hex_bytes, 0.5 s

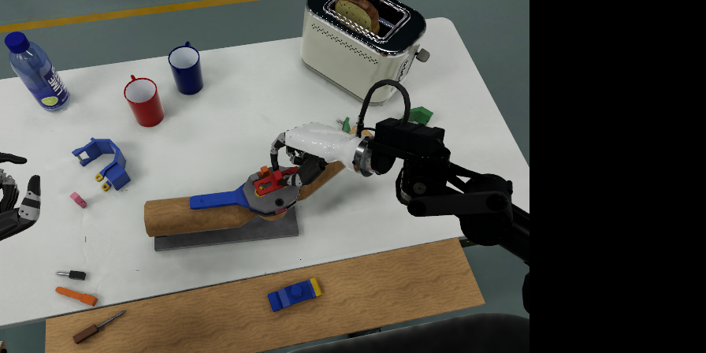R 23 672 352, -78 51 -37, -46 -5 89, 16, tips -58 127 175, -66 169 193, -64 126 142, -82 132 131, -102 138 120. L -303 504 273, 79 -26 56, -61 -36 70, 20, tips 20 126 183, 22 184 193, 28 136 142, 50 141 136, 71 145 129. Camera 867, 0 89 46, 100 0 0

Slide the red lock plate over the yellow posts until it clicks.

7B98378318178157F1FFF800800800800800800800800800800800800800800800800800800800800800B9B800800800800800800800800800800800800800800800
